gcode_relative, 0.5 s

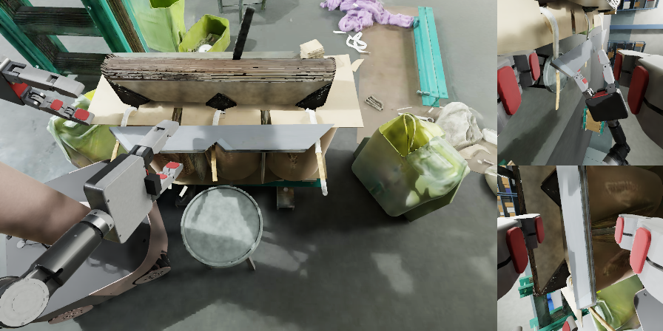R 455 -80 602, 57 67 -48, -31 -37 -88, 106. L 287 97 661, 75 -55 -37, 28 -23 93, 106. Camera 502 -482 1174, 16 42 -89, 90 -42 -3

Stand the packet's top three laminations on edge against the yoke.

T1 G91 G1 X6.5 Y3.4 Z-1.8 A0.0 B0.0 C-0.3 S62.0
T2 G91 G1 X-12.3 Y0.5 Z-4.0 A0.5 B0.6 C0.8 S106.0
